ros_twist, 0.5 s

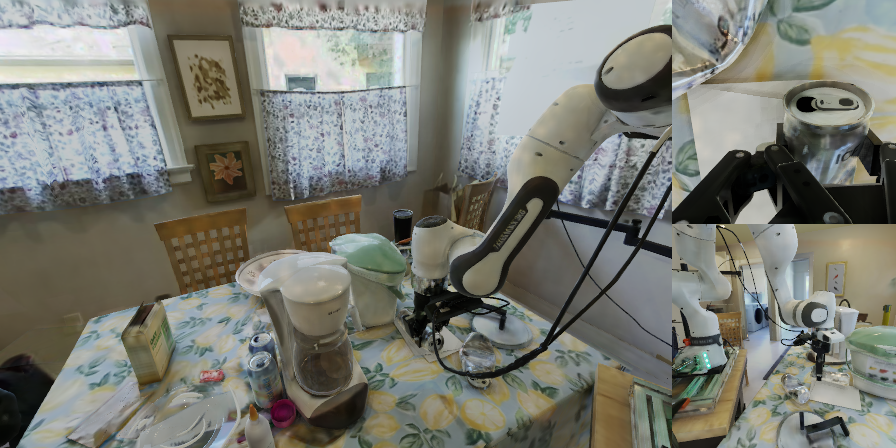R 476 -127 46, -1 -1 -100, 48 88 -2, 52. Camera 230 476 639, 63 -69 -36, -75 -65 -6

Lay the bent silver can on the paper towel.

twist: {linear: {x: 0.000, y: 0.000, z: -0.002}, angular: {x: 0.00, y: 0.00, z: 0.00}}
gripper: {position: 0.025}
